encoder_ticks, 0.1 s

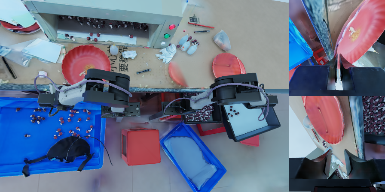R joints -93 87 52 -35 -39 30, 106 -455 111, 61 -30 -73, -66 32 -68, 37. L joints 85 90 40 -37 41 0, 127 357 39, 65 -2 -76, 75 -10 65, 5. Camera -116 205 827, 23 -20 -95, -6 -98 19
991,3037,2640,1650,1608,2393,37,3016,3077,2498,1631,2511,2051,5

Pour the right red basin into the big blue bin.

991,3037,2640,1650,1608,2393,37,3014,3084,2487,1610,2532,2063,0
